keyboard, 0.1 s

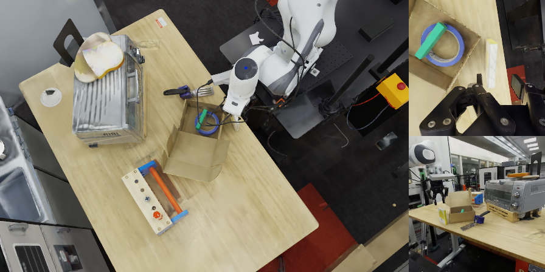R 126 1272 511, 1 100 1, 94 -1 33, 45. Camera 1414, 0 95 31, 100 0 0

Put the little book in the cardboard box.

> f10 s1
